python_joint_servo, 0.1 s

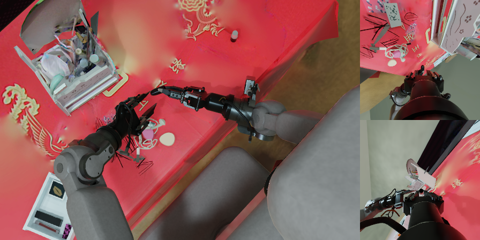R joints -73 70 9 60 74 15 -48, 427 -146 101, 87 48 0, 28 -50 -82, 18. L joints 48 -80 -3 -71 -146 31 -55, 428 -102 115, 10 -85 -52, 80 -25 55, 37. Camera 139 88 1353, 15 -16 -98, -72 -69 0
right.servo_j([-1.271, 1.215, 0.153, 1.049, 1.284, 0.256, -0.844])
right.gripper.move(0.018)
left.servo_j([0.830, -1.393, -0.058, -1.231, -2.550, 0.544, -0.953])
left.gripper.move(0.037)

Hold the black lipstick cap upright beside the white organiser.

right.gripper.move(0.000)
left.servo_j([0.798, -1.401, -0.001, -1.178, -2.553, 0.535, -0.897])
left.gripper.move(0.036)
